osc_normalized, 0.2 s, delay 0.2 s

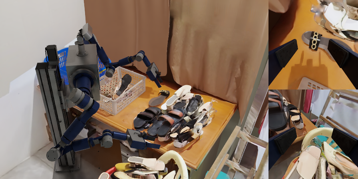R 395 -405 163, 94 -1 -35, 9 -96 27, 86. L 585 291 118, 50 -22 -84, -37 -93 3, 73. Camera 113 -1492 1312, 12 82 -56, 99 -14 0

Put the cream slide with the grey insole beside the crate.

[0.000, 0.000, 0.000, 0.000, 0.000, 0.000, -1.00, 0.005, -0.106, 0.014, -0.053, 0.054, 0.067, -0.71]
